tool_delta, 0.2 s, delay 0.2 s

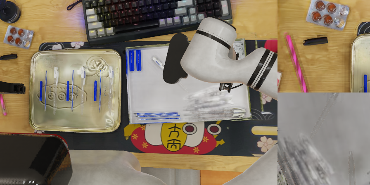R 107 809 102, 22 98 -2, 25 -3 97, 8. L -434 792 71, 0 100 0, 100 0 -1, 16. Camera 862, -15 99 8, 99 15 0

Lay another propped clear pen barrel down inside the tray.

R509495499506512531492 L500500500500500500499
